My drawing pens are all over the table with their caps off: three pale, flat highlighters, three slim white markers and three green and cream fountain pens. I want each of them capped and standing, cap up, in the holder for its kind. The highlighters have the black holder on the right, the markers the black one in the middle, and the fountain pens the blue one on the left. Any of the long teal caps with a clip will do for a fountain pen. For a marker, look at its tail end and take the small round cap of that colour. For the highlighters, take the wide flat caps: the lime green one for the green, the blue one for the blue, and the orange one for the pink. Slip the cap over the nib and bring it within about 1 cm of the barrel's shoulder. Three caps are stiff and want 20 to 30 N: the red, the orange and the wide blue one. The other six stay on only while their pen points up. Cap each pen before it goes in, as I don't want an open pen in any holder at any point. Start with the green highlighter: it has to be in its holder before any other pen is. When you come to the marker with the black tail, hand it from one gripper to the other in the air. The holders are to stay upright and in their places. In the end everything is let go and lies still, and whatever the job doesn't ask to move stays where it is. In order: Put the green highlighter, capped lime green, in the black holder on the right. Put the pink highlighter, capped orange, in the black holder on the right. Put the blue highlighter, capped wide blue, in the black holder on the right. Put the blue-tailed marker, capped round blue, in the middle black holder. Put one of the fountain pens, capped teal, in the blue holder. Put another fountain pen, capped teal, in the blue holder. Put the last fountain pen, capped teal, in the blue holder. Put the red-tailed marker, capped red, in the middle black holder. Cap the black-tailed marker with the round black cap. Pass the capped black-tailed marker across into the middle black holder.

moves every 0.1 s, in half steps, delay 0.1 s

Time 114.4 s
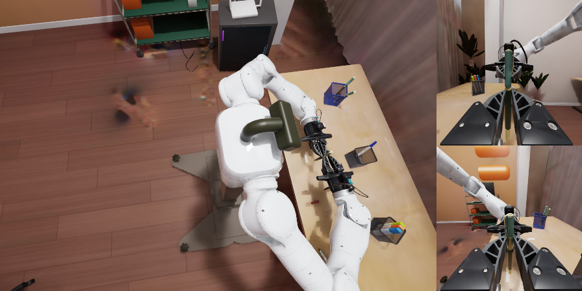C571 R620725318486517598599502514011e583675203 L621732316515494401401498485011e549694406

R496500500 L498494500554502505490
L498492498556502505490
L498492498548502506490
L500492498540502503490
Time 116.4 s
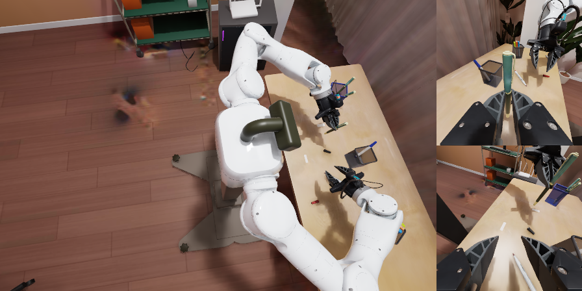C571 R631739304474568569587484547044e592668211 L640727352549550428419495441011e537671421

R552548490446470465500 L560484620504458500490e479498503
R549548492446470467500 L562480619504458499490e486502502
R545544492448470467500 L558484618504458500490
R543540491450470468500 L556484616504460500490
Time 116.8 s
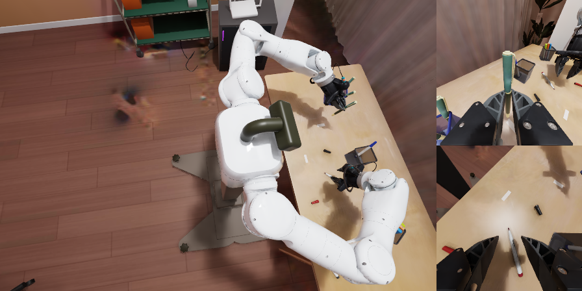C571 R641750301483593532570489570044e601663225 L653724376567552448441496420011e534670422

R535532492457472471500 L557482610504460499490
R527528495463474475500e516500562 L556480604502462498490
R516514498478484485500e508504535 L553482593500464496490
R501504506494496497500 L551482589502466496490
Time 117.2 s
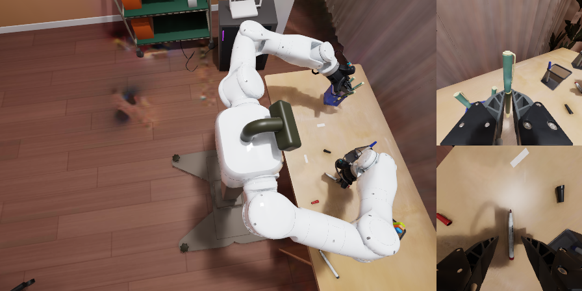C571 R648757299499600501554499584044e606661238 L664721398579553470466498406011e535670422

L544486568500472496490
L544484554499474492490
L525492529499486496490
L507496507
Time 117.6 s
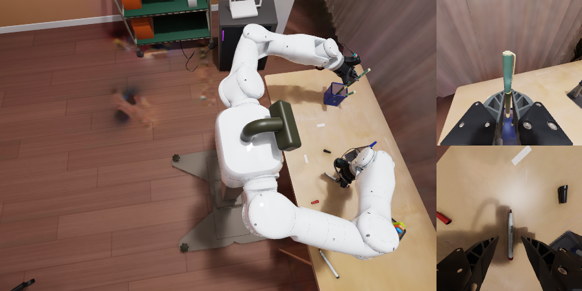C571 R648757299500600500554500584044e606662240 L672719411585551487485499401011e539672420

L502496502e498510498
Le498512498
hold
hold
